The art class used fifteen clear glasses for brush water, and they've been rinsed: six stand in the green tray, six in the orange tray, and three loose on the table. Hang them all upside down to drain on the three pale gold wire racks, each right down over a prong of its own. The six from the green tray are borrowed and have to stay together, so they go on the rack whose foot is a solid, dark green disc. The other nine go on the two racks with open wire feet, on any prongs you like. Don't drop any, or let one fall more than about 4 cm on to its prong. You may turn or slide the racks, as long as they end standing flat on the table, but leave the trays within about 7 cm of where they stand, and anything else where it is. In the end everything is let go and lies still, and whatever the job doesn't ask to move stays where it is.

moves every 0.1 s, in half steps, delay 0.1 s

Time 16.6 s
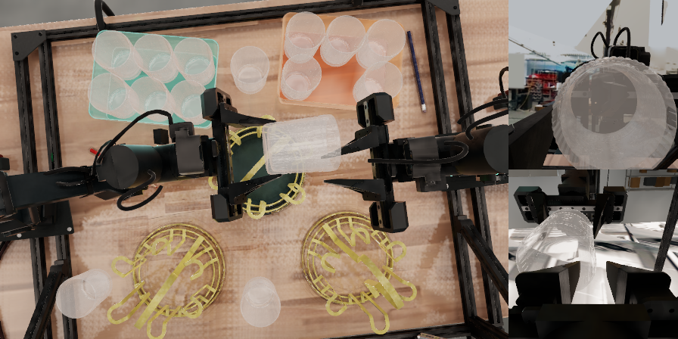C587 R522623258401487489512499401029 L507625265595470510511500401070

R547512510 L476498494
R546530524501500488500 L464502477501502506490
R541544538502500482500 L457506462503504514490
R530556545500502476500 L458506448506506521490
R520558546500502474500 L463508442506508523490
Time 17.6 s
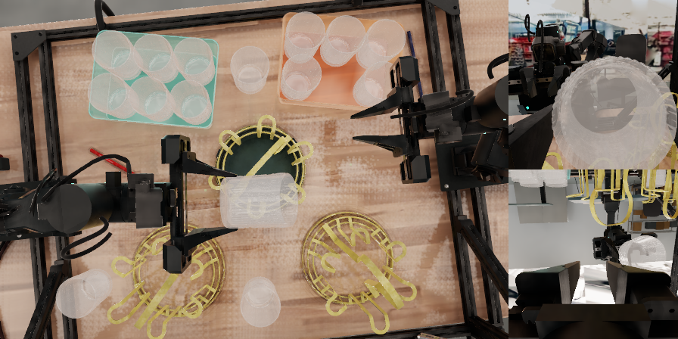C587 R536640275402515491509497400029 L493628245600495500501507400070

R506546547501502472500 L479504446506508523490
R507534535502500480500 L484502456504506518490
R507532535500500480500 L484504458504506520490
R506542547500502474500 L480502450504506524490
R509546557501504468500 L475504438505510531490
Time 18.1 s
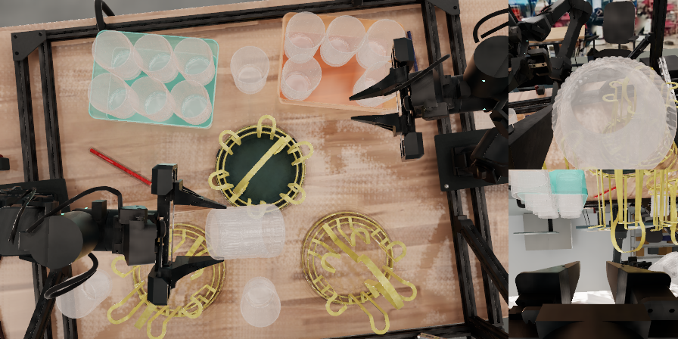C587 R537649285406534492507496400029 L488629233599514495493510401070

R507546553501502468500 L475504442507510531490
R507540553501502468500 L477504446507510531490
R507536551501502468500 L479504448505510531490
R508532549501504468500 L480504452505508531490
R508532547501504468500 L478506454505508531490
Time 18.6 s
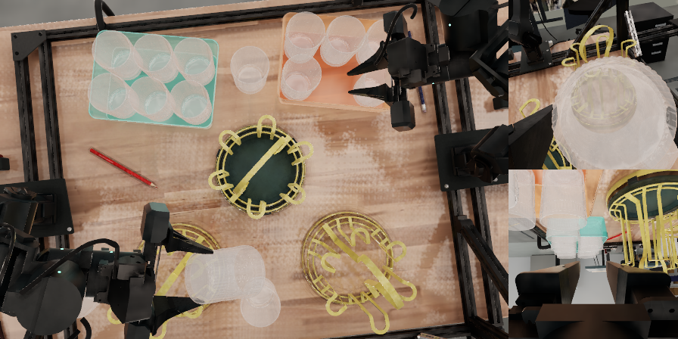C587 R540659298419558494504496400029 L482631219591541487481512403070

R506530545501504468500 L480504456507510531490
R506526543501504468500 L482504458507510531490
R507524539501502468500 L483506462507510531490
R507524537499502468500 L483506464505510531490
R505524533501504468500 L483506468505508531490
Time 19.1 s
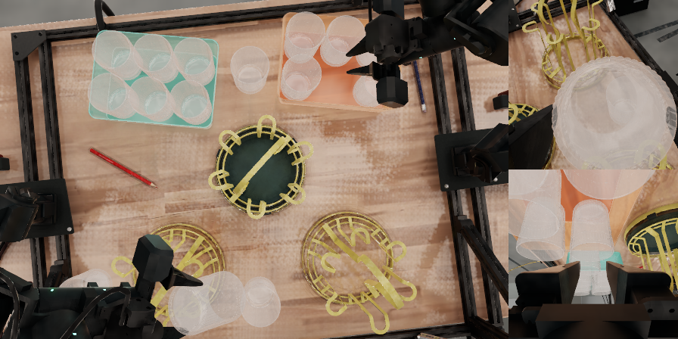C587 R541665309438578496501496400029 L477632208575564484469511406070

R505522529501504468500 L483506468505510531490
R506520527501502468500 L484508473507510531490
R504518522499502470500 L488508479507510529490
R503512512500502480500 L493504487504506518490
R503512508500502482500 L495504490502506518490
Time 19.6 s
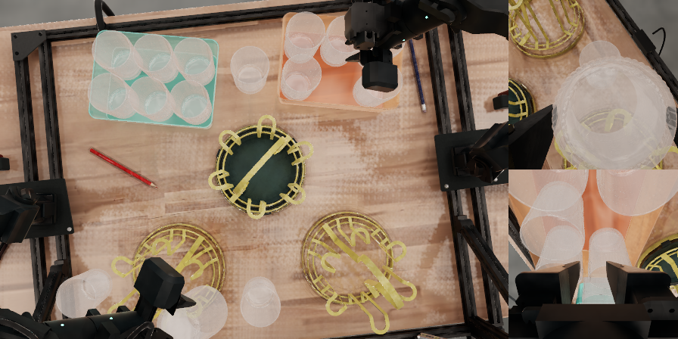C587 R543670316460592498499497400029 L473634201555582482460507409070

R503514508500502478500 L495504490502506520490
R503512508500502480500 L495504491504506518490
R503510506502502482500 L495504493505506516490
R502510504500502480500 L497506494503506516490
R502510504500502480500 L497508494503504516490
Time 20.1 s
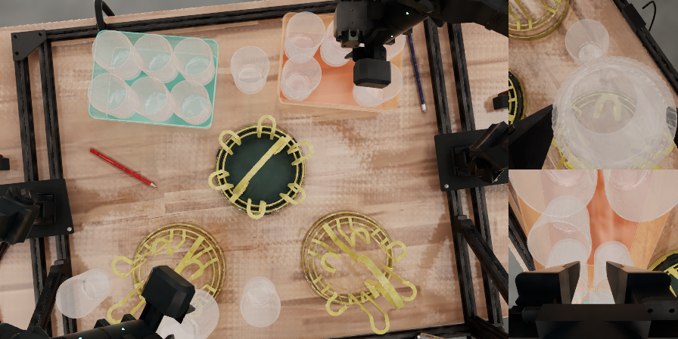C587 R543672318475597499498498400029 L472635199540590482455503411070

R504510504500504482500 L498506496503504512490
R502510502499502484500 L498506498501504508490
R502508500501502490500 L500504498
R500504500
R502504500
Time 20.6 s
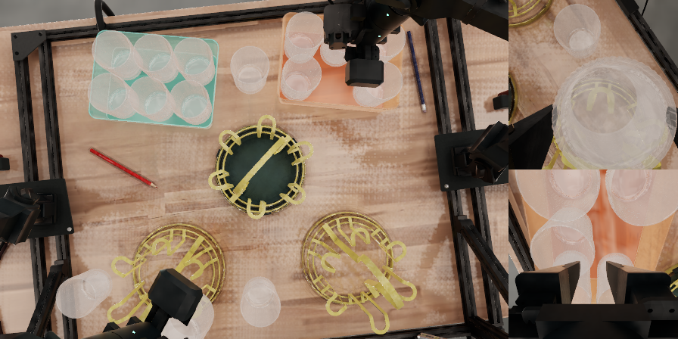C587 R544674319487599500496499400029 L472637198532593482452500412069

hold
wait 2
R500510498 L500508500500500502490
R500520500 L500516498
R500526500 L504536498502500504490
R500528500 L506546497503500506490
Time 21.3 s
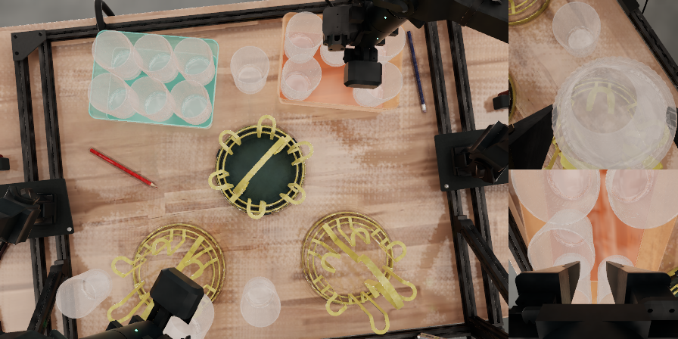C587 R544677319487599500496499400029 L472639198531593482452499412069

R500526500 L504550496503500506490
R500522500 L504548496503500506490
R500518500 L504544498503500506490
R500514500 L504540498
R500512500498500500471 L502536498502500504490
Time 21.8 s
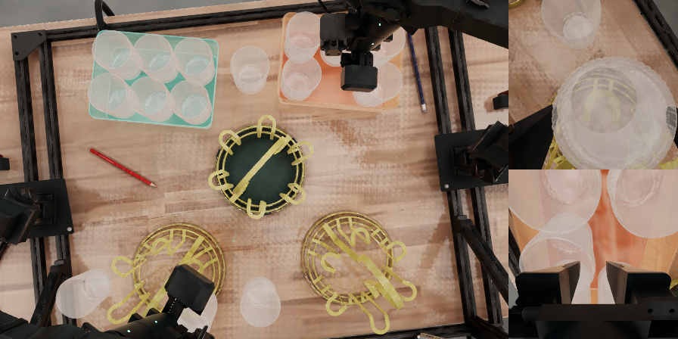C587 R544682319487599500496499400029 L473651197526595485452499412069

R500508498498500500471 L502532500504500504490
R500502500500500500483 L500520500
L500518500
L500518500
L500518500502500502490
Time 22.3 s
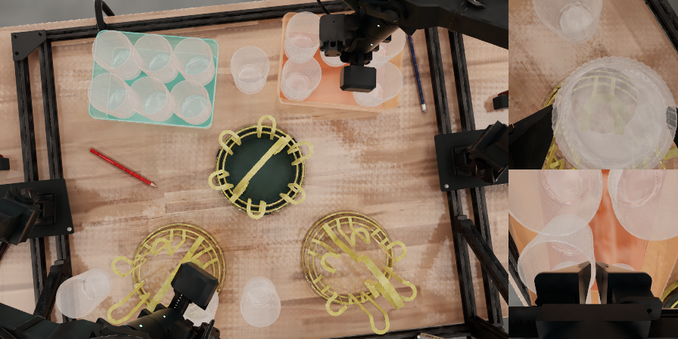C587 R544683319487599500496499400004 L473657197524596486452499412069

L500514500
L500512500
L500512500
L500508500
L500508500502500502490
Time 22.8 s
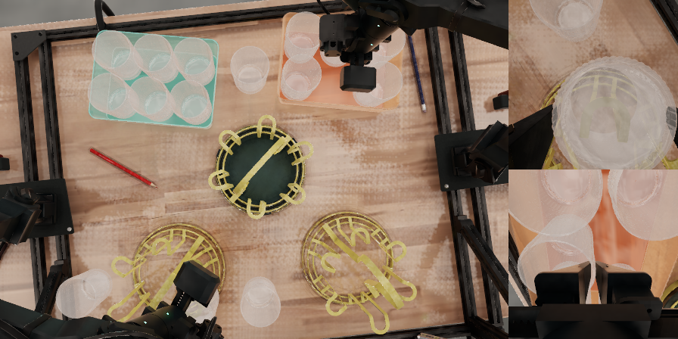C587 R544683319487599500496499400004 L473660197523596486452499412069

L500510502
L500508502
L500506500
L500506500
L500504500
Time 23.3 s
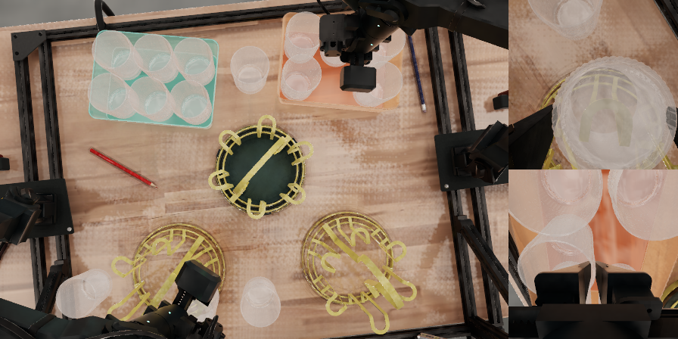C587 R544683319487599500496499400004 L473662197522597487452499412069

hold
hold
hold
R500490500 L500502500502500500514
R502478498 L500502500502500500511
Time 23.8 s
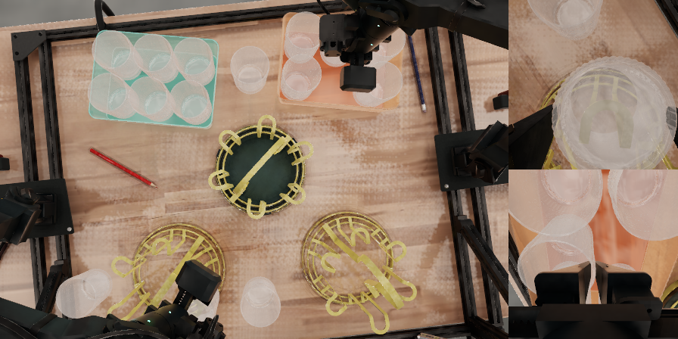C587 R544683319487599500496499400004 L473662197522597487452499412070

R498450500 L500496502500500500508
R498428502 L498494502
R498448502 L498496500
R500446500 L502480504500498498500
R500432498 L501462508500498496500
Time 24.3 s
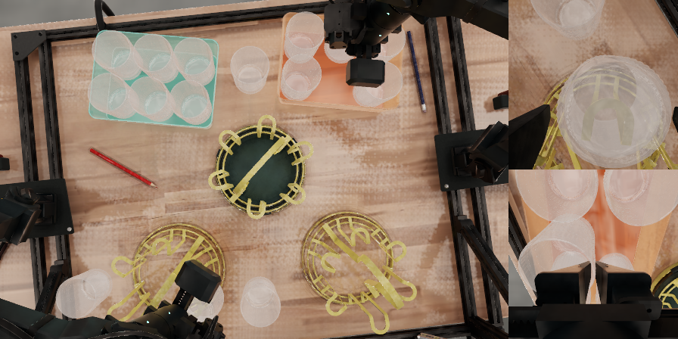C587 R544673318488599499496498400004 L473661197523597487452500412079

R499424488501498512497 L518454524497496486500
R500436476500498520497 L535458537496494478500
R497454468499498528497 L548476548497492472500
R497466462499498530497 L552488551497492470500
R497478468500498524497 L540496542496494478500
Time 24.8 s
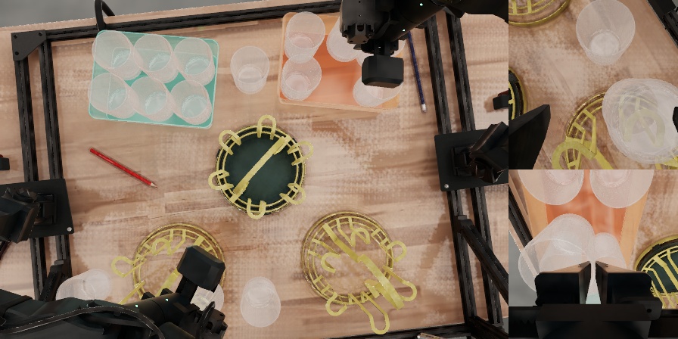C587 R544659313475597498497497400004 L481651205539591486457505410079

R495478467500498524497 L538494544496492478500
R493476463501498528497 L540494550494492473500
R495480467500498526497 L534496545496494476500
R493478467500498526497 L532492549496494476500
R491474465499498530497 L533488555496492474500
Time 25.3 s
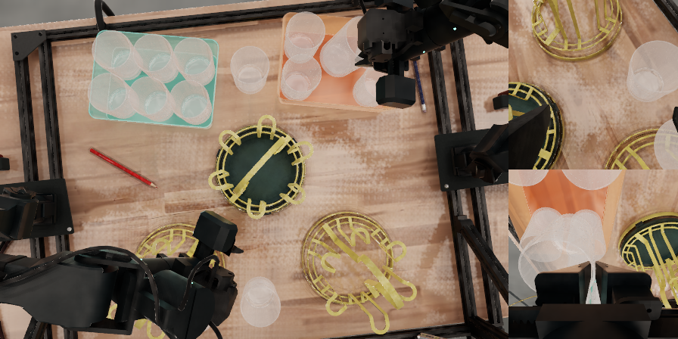C587 R543654305455589497499496400004 L491650217559580486464510407079

R491476469500498524497 L528490551496492478500
R489474469500498526497 L522488548496494476500
R487472463499498530497 L521484556495494471500
R489476471500498526497 L518484550496494478500
R489472471500498526497 L512482549496494478500
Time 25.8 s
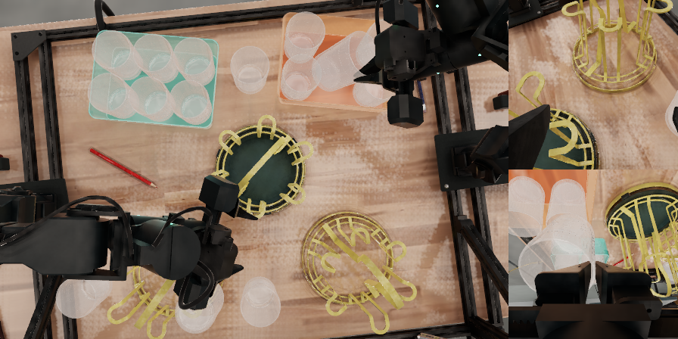C587 R540649296436577495501494400004 L497646230576563487473513405079

R485466467501498532497 L511476557495492471500
R486474473500498524497 L508482545496494478500
R484472473500498526497 L504480543496494476500
R481464466501496532497 L501474552495492469500
R474456459498496540497 L500468564493490463500
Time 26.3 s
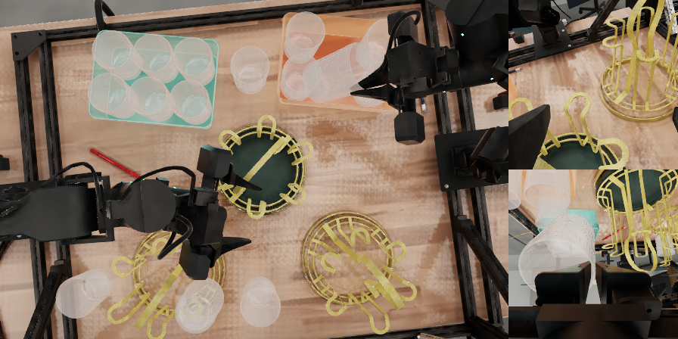C587 R536644289421561494503495400003 L499640243589544490481515403079

R473454461498496540497 L497466558493490463500
R473454463500498540497 L495466554493490463500
R475454466501498538497 L493466552491490463500
R473452465498496540497 L492468549491490463500
R473452469498498540497 L491468551493490463500
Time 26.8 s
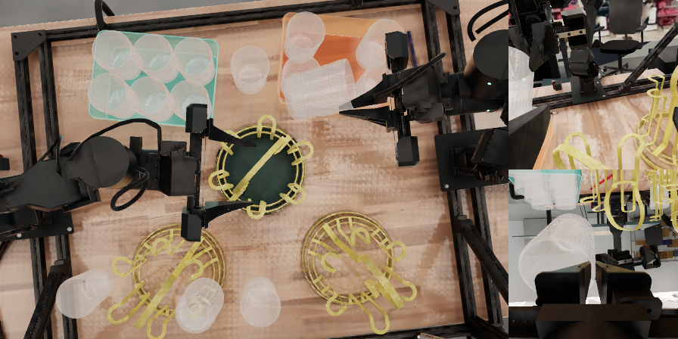C587 R529634280406532492507495400003 L499631257599512497495512401079

R473450467498498540497 L491462553493490463500
R475450470498498540497 L491458555493490463500
R476456472500498540497 L494460550491490463500
R478458474498498540497 L496464544491490463500
R484466478499498538497 L501470530493492467500
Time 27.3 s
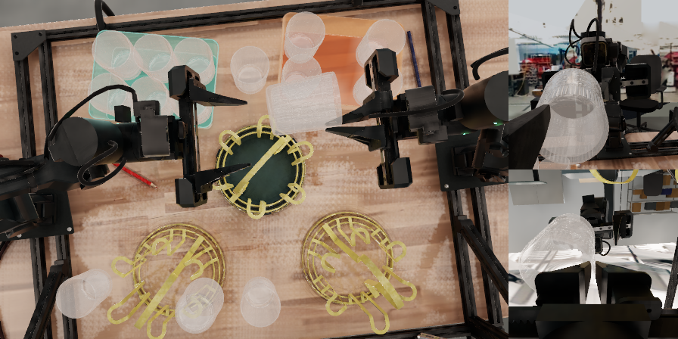C587 R522624272401499489511497401003 L497620270598479506507506400079

R489470483499498536497 L504478520494492473500
R495478490499500528497 L505486510495496484500
R499484494500500520497 L504494504499498492500
R500492498499500510497
R502494500
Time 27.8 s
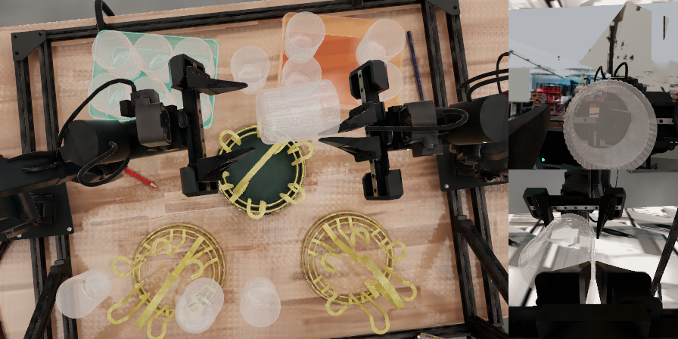C587 R519620268403477489512499401003 L498616274592463511512501401079

R502494502
R502492500
R502492498
R500492498
R500496502
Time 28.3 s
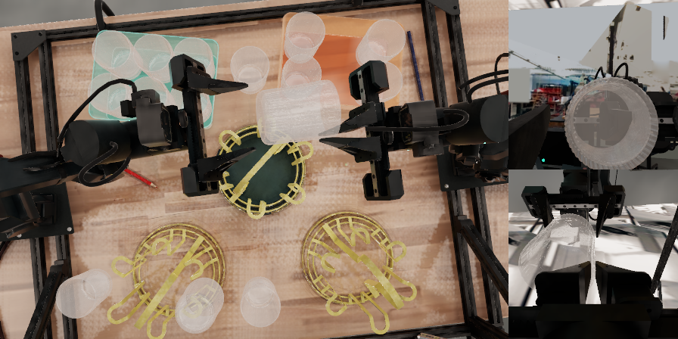C587 R519619268404476488512499401003 L498616274592463511513501401079

hold
hold
hold
hold
L506502501
L512502501500498500500
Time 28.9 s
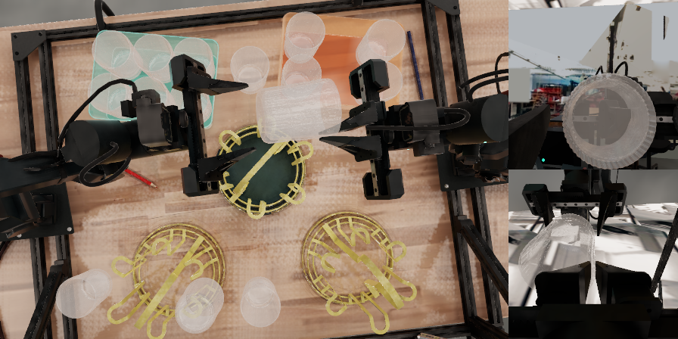C587 R519619269404476489512499401003 L498616274592463511513501401079

L516500501500496500500
L516500501
L514500503
L514500503
L516502501
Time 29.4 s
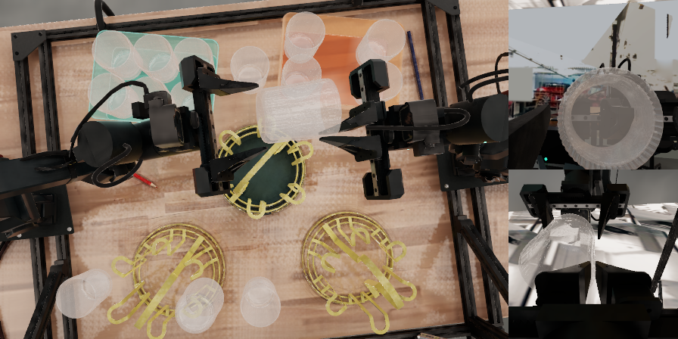C587 R519619269404476489512499401003 L502617275592464513514501401079

L514500501
L510498501
L508498501
L510500503
L510500503
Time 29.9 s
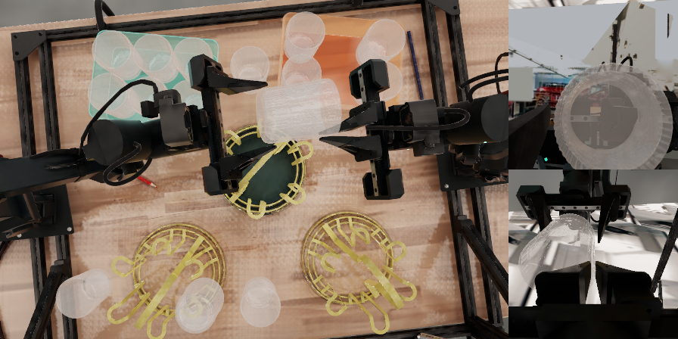C587 R519619269404476489512499401003 L505617275592464513514501401079

L506498501
L502500500500498500478
L502500500500498500478
L502500500500500500486
L500498500500500500488
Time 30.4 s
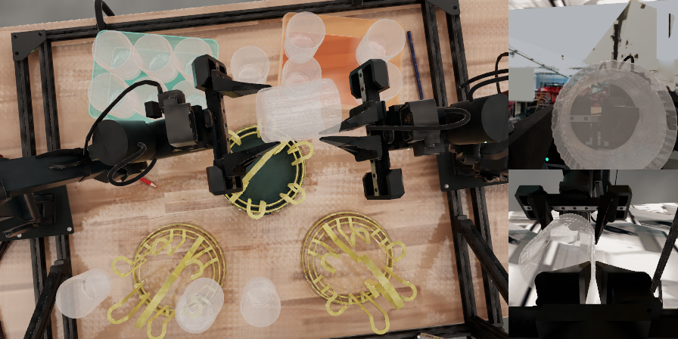C587 R519619269404476489512499401003 L506617275592464514515501401069

L500500500500500500488
L502500500500500500488
hold
R500502500500500500527
R502500498500500500527 L500500500
R512504501500500498520 L496500500
R522506504 L490496499
R536508507502498498500 L482494494
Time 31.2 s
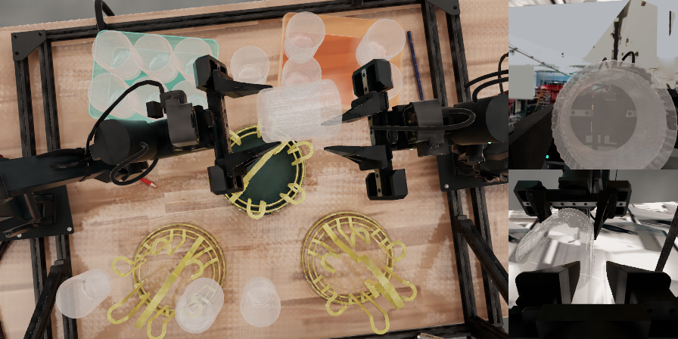C587 R521618269404475489512499401029 L506618275593465514515501401070

R545512508502498496500 L477494492500500500490
R549522516507498487500 L464498479499502508490
R548530520510496477500 L455500466501504516490
R544538530513494471500 L452508454500506524490
R537544531515490469500 L451508445502508526490
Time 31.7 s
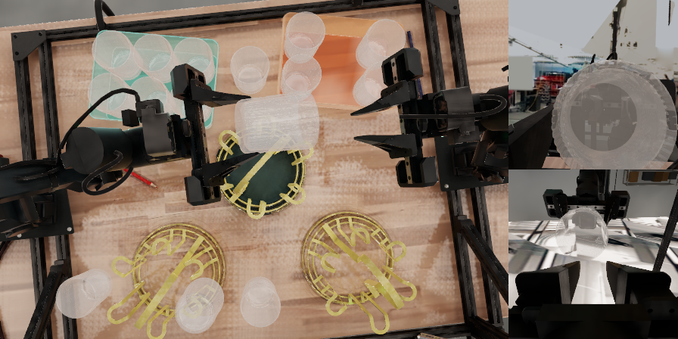C587 R532623273402486486514502401029 L498618271595472513514501401070

R522528522510494479500 L469506463500506518490
R520530524512494479500 L469508465500506518490
R525540536515494471500 L462510454500506524490
R528550543517490465500 L455512446501508530490
R526552541515490465500 L456512448501508530490
